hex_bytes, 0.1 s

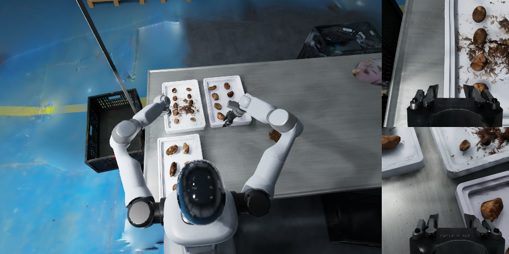R 200 1251 766, -36 93 10, 19 -3 98, 49. L -212 1268 846, -6 94 34, 99 2 14, 48. Camera 1374, -2 86 51, 100 2 0

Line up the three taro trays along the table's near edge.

7DE83D80685280C75F84580080080080080080083F
